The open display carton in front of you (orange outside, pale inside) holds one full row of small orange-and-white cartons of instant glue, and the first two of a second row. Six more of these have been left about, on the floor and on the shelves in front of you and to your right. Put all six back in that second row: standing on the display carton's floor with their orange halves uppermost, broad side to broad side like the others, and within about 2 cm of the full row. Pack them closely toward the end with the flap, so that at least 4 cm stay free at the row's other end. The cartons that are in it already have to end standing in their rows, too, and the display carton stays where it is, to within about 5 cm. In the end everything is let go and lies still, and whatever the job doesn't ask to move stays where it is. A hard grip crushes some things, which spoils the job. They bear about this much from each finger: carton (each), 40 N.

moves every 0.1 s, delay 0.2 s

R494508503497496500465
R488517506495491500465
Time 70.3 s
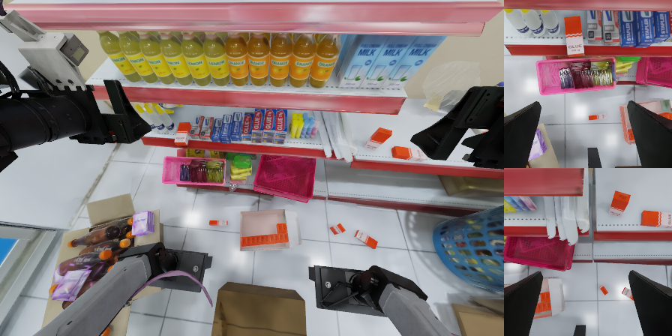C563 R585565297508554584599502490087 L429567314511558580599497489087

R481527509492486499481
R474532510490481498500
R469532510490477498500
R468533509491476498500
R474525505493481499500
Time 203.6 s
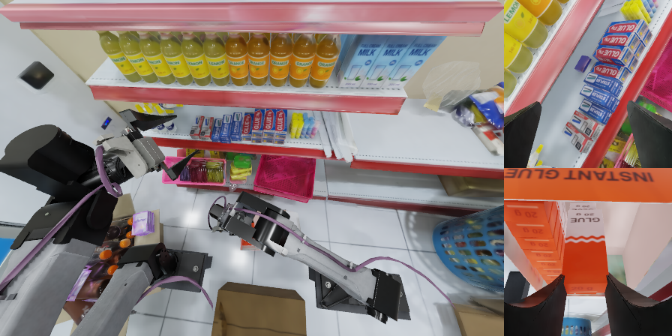C563 R490713277513599498498502600035 L460573311578507562544563437086

R500517502
R500514502
R500512502
R502509501
R504507501
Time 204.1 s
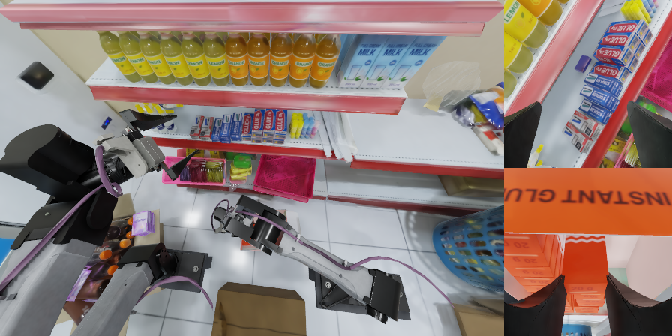C563 R491721277513599498498502600035 L460573311578507562544563437086

R506505499
R510505497
R514505495
R513504496
R510503498
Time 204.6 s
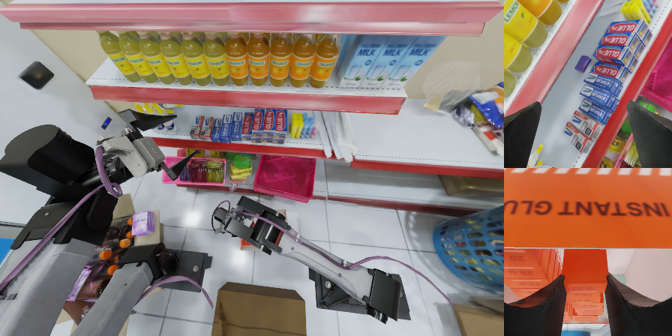C563 R491723277510599500498501600035 L460573311578507562544563437086

R509502498
R508502498
R509502498
R509502498
R507501499
R503500500
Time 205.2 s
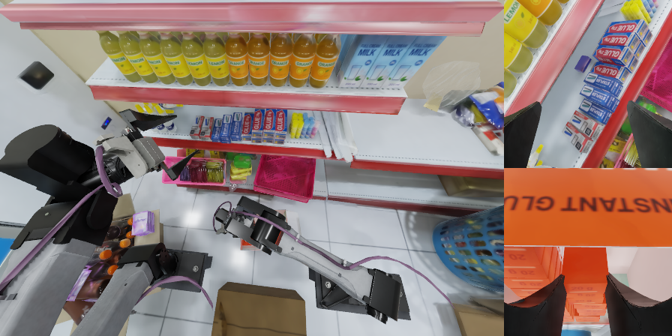C563 R493723276511599499498501600035 L460573311578507562544563437086

hold
hold
hold
hold
R501499501500500500515
R500499502500500500515
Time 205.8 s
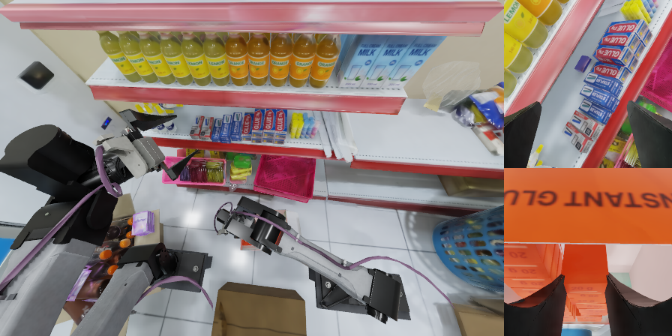C563 R493723276511599499498501600035 L460573311578507562544563437086

R499499503500500500511
R498499503
R497492503
R497485503
R497474503
R491462506
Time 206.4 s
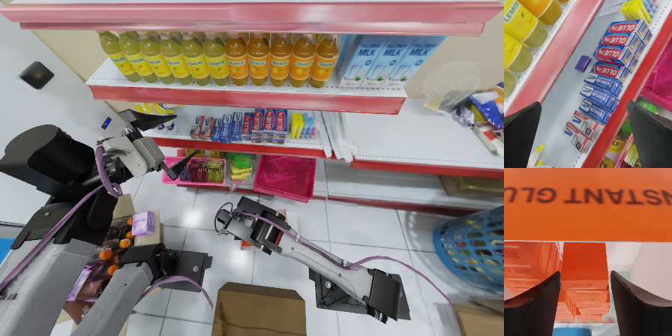C563 R495723275513599499498501600050 L460573311578507562544563437086

R484448509501500505500
R481440511501501505500
R482441510501501505536
R483446510502500506536
R487463508501500505521
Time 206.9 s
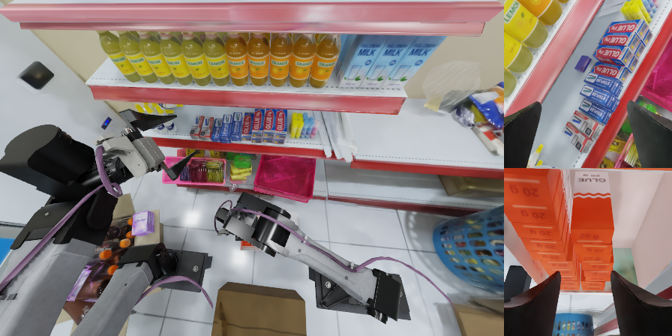C563 R497710275515599498498502600057 L460573311578507562544563437086

R490477506501500504500
R491487505500500503500
R493489505
R490489506501500503500
R489489506501500504500
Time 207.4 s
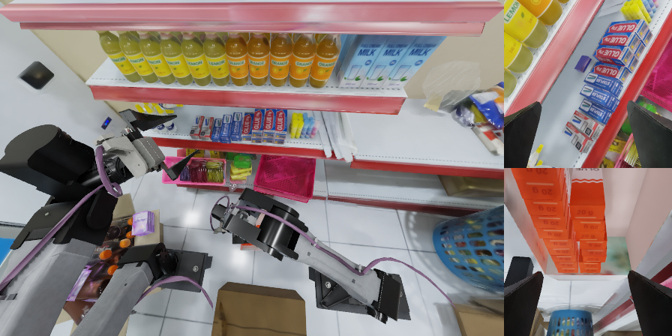C563 R495701275514599499498501600086 L460573311578507562544563437086

R489489506501500504500
R491491506501500503500
R495496503
hold
hold
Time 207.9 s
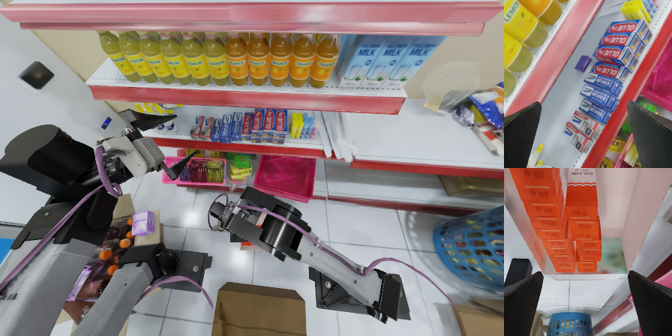C563 R493698277511599500499500600086 L460573311578507562544563437086

hold
hold
hold
hold
hold
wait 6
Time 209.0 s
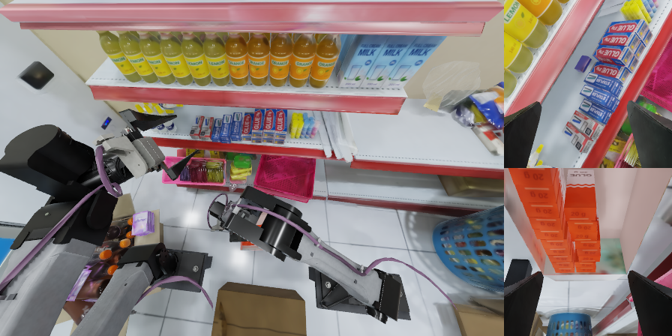C563 R492698277511599500498500600086 L460573311578507562544563437086

done
